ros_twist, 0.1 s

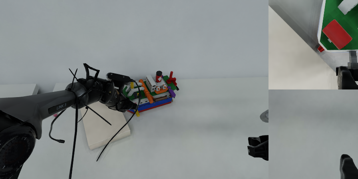R 231 -275 173, 61 4 -79, 7 -100 0, 21. L 429 89 79, 44 -19 -88, -39 -92 0, 17. Camera 37 36 585, 68 1 -73, -1 -100 -3

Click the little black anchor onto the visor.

right_twist: {linear: {x: 0.000, y: 0.000, z: 0.000}, angular: {x: 0.00, y: 0.00, z: 0.00}}
right_gripper: {position: 0.021}
left_twist: {linear: {x: 0.015, y: -0.004, z: -0.003}, angular: {x: 0.00, y: 0.00, z: 0.00}}
left_gripper: {position: 0.000}
